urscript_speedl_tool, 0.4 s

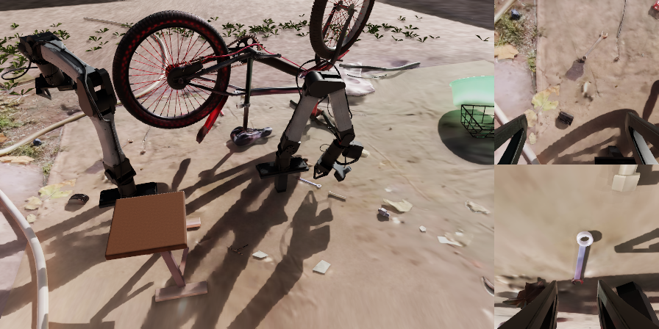R 312 893 1115, -31 94 15, -49 -2 -87, 40. L -688 517 1126, -15 88 46, 96 2 29, 98. Camera 951, 0 60 80, 100 0 0

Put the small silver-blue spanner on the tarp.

speedl(in_tool([0.006, 0.007, 0.010, 0.04, -0.04, 0.09]), a=5) # right
rq_move(152) # right
speedl(in_tool([0.000, 0.000, 0.000, 0.00, 0.00, 0.00]), a=5) # left
rq_move(0) # left
